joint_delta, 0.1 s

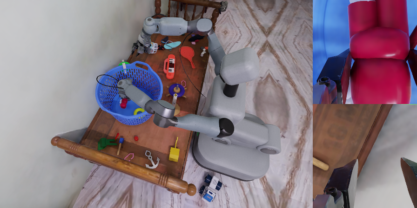R joints -113 -61 71 57 36 15 -59, 725 -260 274, 46 13 -88, 75 46 47, 38. L joints 130 76 -77 -58 -61 25 51, 692 64 98, 27 -21 -94, -96 -7 -26, 45. Camera 241 638 1180, 16 -49 -86, -95 -31 0

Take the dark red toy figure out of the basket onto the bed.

R526520487548490473500501 L474499506487507503526455
